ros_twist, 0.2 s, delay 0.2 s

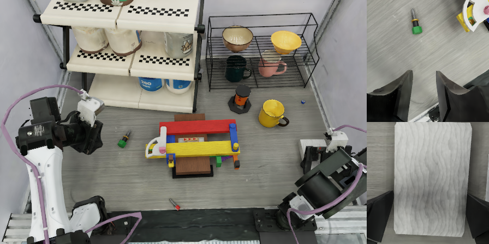R 198 -470 22, 71 2 -70, 1 -100 -2, 103. L 207 293 224, 56 -38 -74, -57 -82 0, 34. Camera -193 21 953, 53 0 -85, -2 -100 -1

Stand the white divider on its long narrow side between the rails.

right_twist: {linear: {x: -0.002, y: -0.001, z: 0.002}, angular: {x: -0.01, y: 0.00, z: -0.01}}
right_gripper: {position: 0.103}
left_twist: {linear: {x: 0.002, y: 0.003, z: 0.001}, angular: {x: 0.01, y: -0.01, z: 0.00}}
left_gripper: {position: 0.035}
